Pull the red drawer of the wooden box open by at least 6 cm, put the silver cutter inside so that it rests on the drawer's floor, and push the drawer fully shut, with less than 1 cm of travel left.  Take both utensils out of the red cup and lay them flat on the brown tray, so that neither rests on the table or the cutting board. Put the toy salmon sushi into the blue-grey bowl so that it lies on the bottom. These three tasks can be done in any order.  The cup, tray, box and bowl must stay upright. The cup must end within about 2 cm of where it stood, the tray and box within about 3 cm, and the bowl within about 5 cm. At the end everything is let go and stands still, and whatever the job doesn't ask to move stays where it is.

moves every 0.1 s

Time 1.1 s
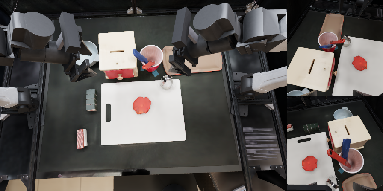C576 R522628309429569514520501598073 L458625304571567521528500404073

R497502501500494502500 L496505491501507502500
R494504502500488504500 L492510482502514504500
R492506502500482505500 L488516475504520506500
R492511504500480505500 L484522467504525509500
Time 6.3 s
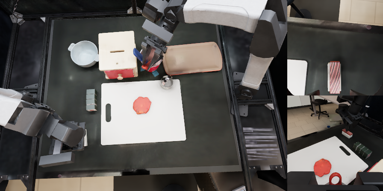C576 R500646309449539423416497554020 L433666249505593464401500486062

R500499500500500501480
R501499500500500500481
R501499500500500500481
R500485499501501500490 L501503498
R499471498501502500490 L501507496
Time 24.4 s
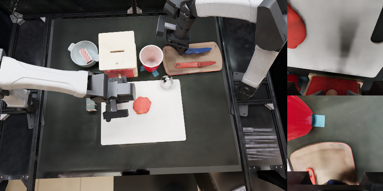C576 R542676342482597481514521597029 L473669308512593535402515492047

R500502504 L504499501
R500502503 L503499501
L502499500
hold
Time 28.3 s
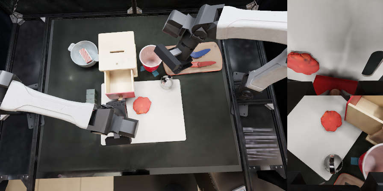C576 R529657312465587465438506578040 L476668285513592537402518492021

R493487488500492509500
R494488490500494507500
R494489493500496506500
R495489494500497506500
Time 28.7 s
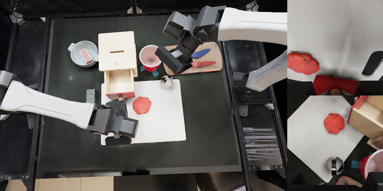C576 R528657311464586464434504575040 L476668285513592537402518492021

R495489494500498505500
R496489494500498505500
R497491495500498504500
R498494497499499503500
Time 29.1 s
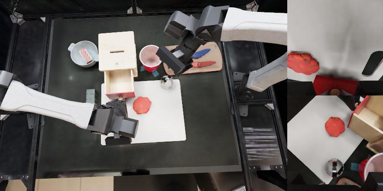C576 R528655310461584463433502574040 L476668285513592537402518492021

R499497499
R499500500
hold
hold
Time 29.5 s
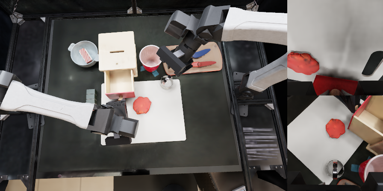C576 R527654309461584462432502574040 L476668285513592537402518492021

hold
R496509497
R492515494500501500500
R491520492
R494518493500502498500
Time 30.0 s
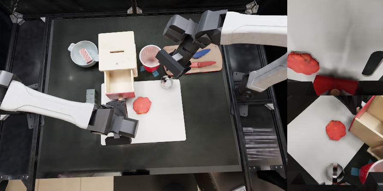C576 R526656307459583462431500573040 L476668285513592537402518492021

R494518496500503498500
R494518498500504497500
R496519498500504496500
R497520498500504496500
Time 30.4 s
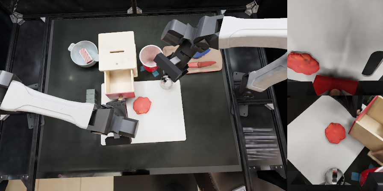C576 R523658305458582462431499573040 L476668285513592537402517492021

R498520499500503495500
R499521499500503495500
R499520499500503495500
R501518500501503495500
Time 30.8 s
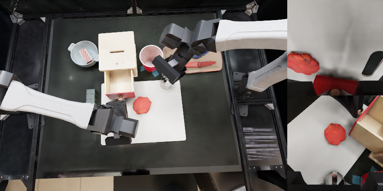C576 R522661304457582461431499573040 L476668285513592537402517492021

R502516501501503495500
R502514502501503495500
R503514502500503494500
R504514502500503494500
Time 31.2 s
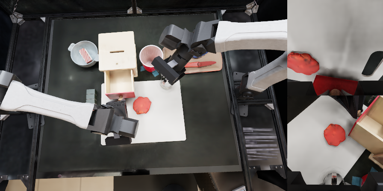C576 R521662304457582461432498573040 L476668285513592537402517492021

R505513502500503494500
R504510502501503495500
R503506501501502497500
R502503501
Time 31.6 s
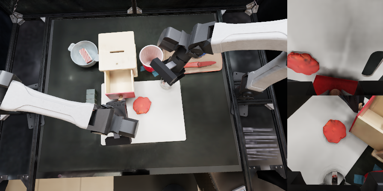C576 R522664304460584463433501574040 L476668285513592537402517492021

R501502500
hold
hold
hold
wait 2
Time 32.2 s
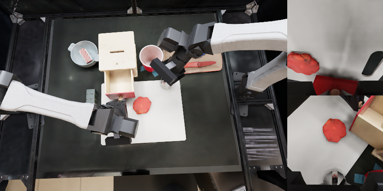C576 R523665305460584464434501575040 L476668285513592536402517492021

R500500500500500500460
R500500500500500500460
R500500500500500500473
R500500500500500500490
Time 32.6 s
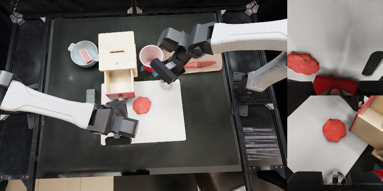C576 R523665305460584464434501575010 L476668285513592536402517492021

R500500500500500500491
R500500500500500500491
R500485500
R500470499499500500491
R499447499498500500491
R498426499497500501491
R488419498497503501491
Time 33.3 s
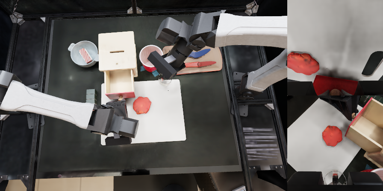C576 R519651306458583464434499575010 L476668285513592536402517492021

R484423495496506499491
R478448493495510496491
R476471493496514493491
R475485496496517492491
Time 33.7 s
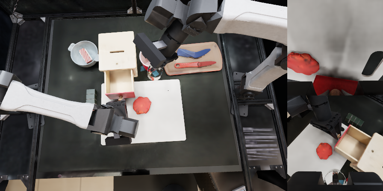C576 R507634304453582466440499580010 L476668285513592536402517492021

R485491499498515493491
R480489501499516496491
R474488501500518498491
R462487500501519499491
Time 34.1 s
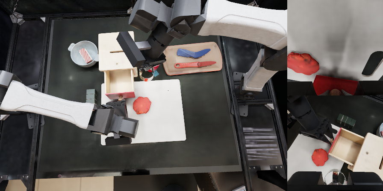C576 R499633304452583473453501588010 L476668285513592536402517492021

R458491498500522500491
R459495498499525500491
R473496500499522500491
R471499500500523501491
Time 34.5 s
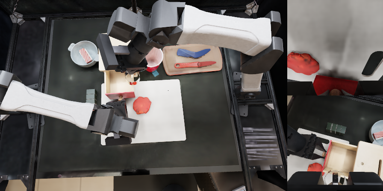C576 R487635301450585482470502595010 L476668285513592536402517492021

R467500499500525502491
R469498499500520504491
R471507498500518504491
R474515500500518503491
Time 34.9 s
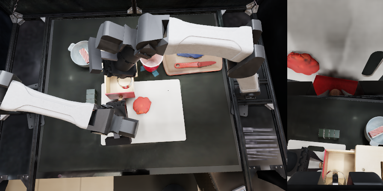C576 R479639299448585492488502599010 L476668285513592536402517492021

R474514502500516504491
R478524504501511503491
R483526505501506503491
R488527506501502503491
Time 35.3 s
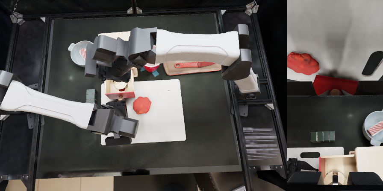C576 R474649299449586498498501600010 L476668285513592536402517492021

R490525506501501503491
R490513505501500504491
R490507505501500505491
R490505505501500505491
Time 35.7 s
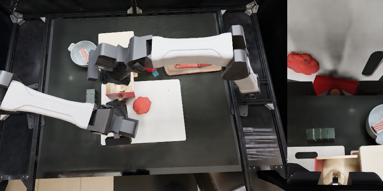C576 R473657299449586498498501600010 L476668285513592536402517492021

R493507505501499504491
R495506504501499503491
R495503504501499503491
R495501504501499503491
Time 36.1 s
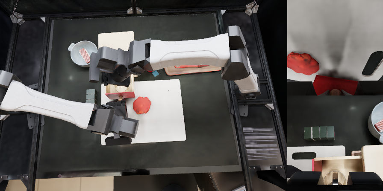C576 R473661299449586498498501600010 L476668285513592536402517492021

R495502504501499503491
R496504504
R497502504
R497499504
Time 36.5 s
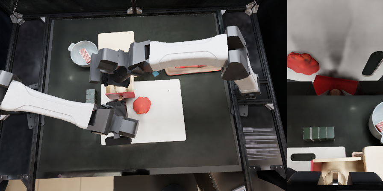C576 R472662299448585498498501600010 L476668285513592536402517492021

R498498504
R500498504
R500498504
R500498504
R500499504
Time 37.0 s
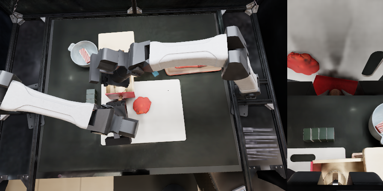C576 R472662299447585498497501600010 L476668285513592536402517492021

R501498503
R501498503
R501498503
R502498502
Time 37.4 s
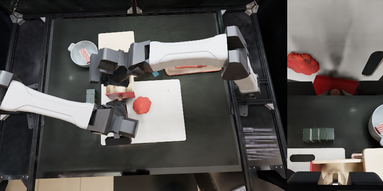C576 R472663299447585498496500600010 L476668285513592536402517492021

R502498502
R502499501
R502499500
R502499500
R502499500499500500522
R502499500499500500522
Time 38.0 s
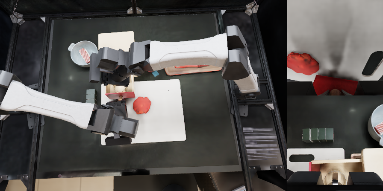C576 R472663300447585498497501600021 L476668285513592536402517492021

R502499500500500499520
R498494498
R497493495
R497493495
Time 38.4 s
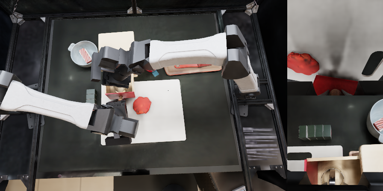C576 R473664301448585498498501600031 L476668285513592536402517492021

R496493496
R496483498
R497476498
R499466498
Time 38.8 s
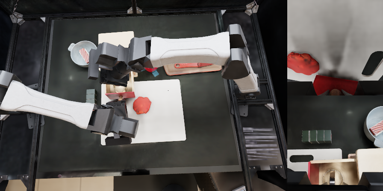C576 R471658301446584498498500600031 L476668285513592536402517492021

R503463498
R505473498
R515479497499499496500
R525487496499499493500
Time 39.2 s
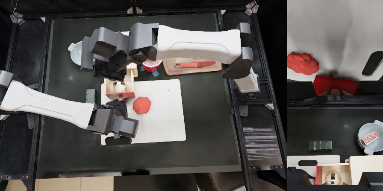C576 R470644301442581499497500600031 L476668285513592536402517492021

R527493495499499491500
R534486495499500495514 L499500511
R540479495500500499514 L499500522
R538480495500500501508 L498500525
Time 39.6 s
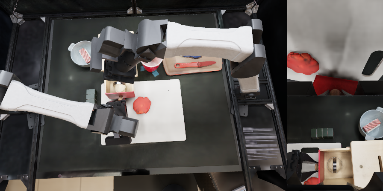C576 R482641301448586498497500600047 L476668286513592536402517492021

R536483495500500502508 L498500536
R534492496500500502509 L497500543
R530501496499500500506 L497500540
R529501496499500501510 L497500539
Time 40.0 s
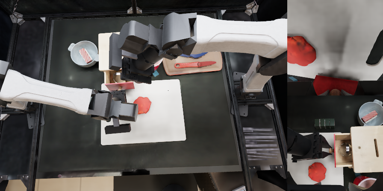C576 R494637300449586498497501600058 L475668296513593536402517492021

R524498497500500502510 L497500535
R524498497500500502506 L497500533
R518497497500500503500 L497500529
R514500498500500503506 L498500524
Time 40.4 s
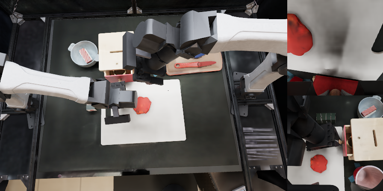C576 R503634299448585498497500600067 L474668304512593535402516492021

R511502498500500502508 L498500519
R508503498500500502505 L498500516
R506503498 L498500516
R506503499 L498500515
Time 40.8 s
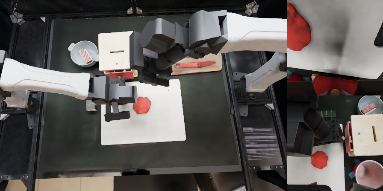C576 R507634299448585498497500600074 L474668307512593535402516492021

R506503499 L498500515
R506503499 L498500515
R504503499 L498500514
R501504499 L498500512
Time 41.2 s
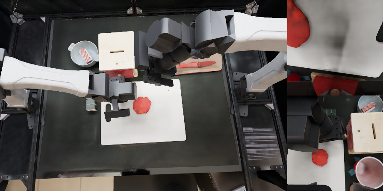C576 R510633299447585498497500600074 L474668309512593535402516492021

R499504499 L498500510
R498506499 L498500509
R498506500 L498500508
R498506500 L498500508
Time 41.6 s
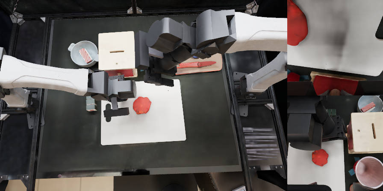C576 R510633299447585498497500600074 L473668310512593535402516493021

R498505500 L499500505
R498504499 L500500503
R497501500
R498499500
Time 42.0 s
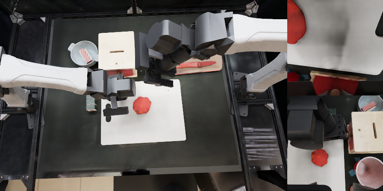C576 R509635299447585498497500600074 L473668311513593535401516493021

hold
hold
hold
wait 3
L500500501501499499524
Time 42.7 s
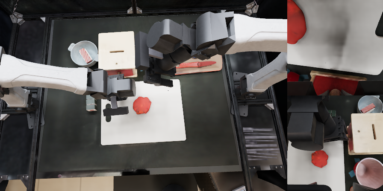C576 R509634299446584498497500600074 L473668311513593535402516493022

L500500501501499499524
L500500501501499499523
L503498500
L504496499
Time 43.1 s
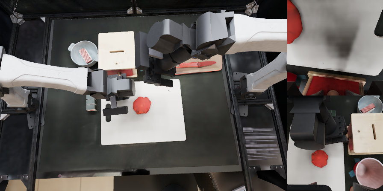C576 R509634299446584498497500600074 L472669311512593536402516492045

L504497499
L504497499
L502488494500500499507
L500480490500500499507
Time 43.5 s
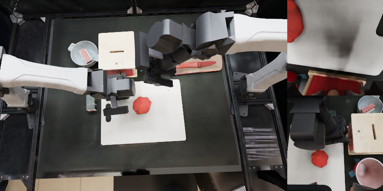C576 R509634299446584498497500600074 L473669311512592536402517491049

L498467482500500499517
L494456474500501500512
L491452468500501501517
L487455467500501502508
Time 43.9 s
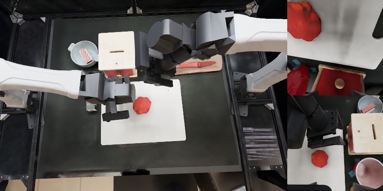C576 R509634299446584498497500600074 L475658304517592536403521492071

L485471479500500504506
L483485490500499506500
L484493498500499507500
L488495499500500506500
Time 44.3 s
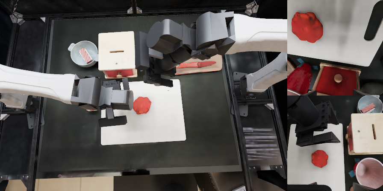C576 R509634299446584498497500600074 L473654300516592536402520492074

L492494499500500504500
L494494498500501503500
L495496499
L496497500
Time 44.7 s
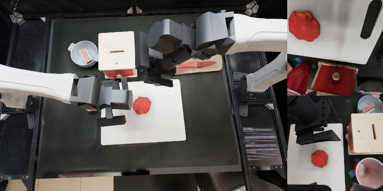C576 R509634299446584498497500600074 L472653300513592536402517492074

L497498500
L500498499
L501498499
L502498499
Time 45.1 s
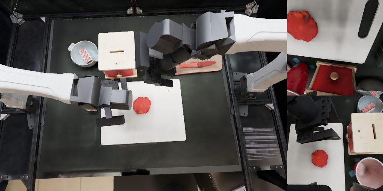C576 R509634299446584498497500600074 L471653300512592536402516492074

L501498499
L501499499
hold
hold
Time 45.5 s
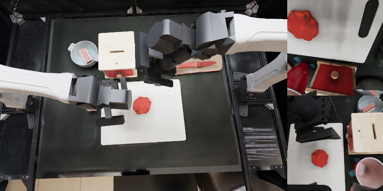C576 R509634299446584498497500600074 L471652300513592536402517492074

hold
hold
hold
hold
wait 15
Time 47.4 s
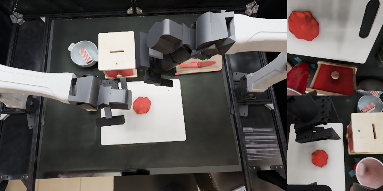C576 R509634299446584498497500600074 L471652300513592536402517492074

done
